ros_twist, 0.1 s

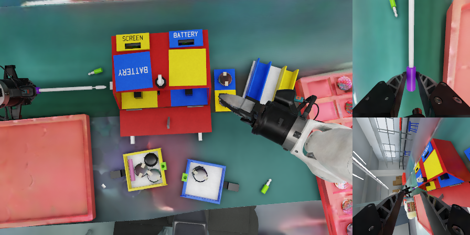R 396 -76 245, 48 84 -26, -13 -23 -96, 38. L 459 488 63, 21 -2 -98, -98 -4 -21, 20. Camera 301 -1 868, 9 5 -99, 0 -100 -5

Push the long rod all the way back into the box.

right_twist: {linear: {x: 0.000, y: 0.000, z: 0.000}, angular: {x: 0.00, y: 0.00, z: 0.00}}
right_gripper: {position: 0.038}
left_twist: {linear: {x: 0.000, y: -0.037, z: 0.002}, angular: {x: 0.00, y: 0.00, z: 0.00}}
left_gripper: {position: 0.005}
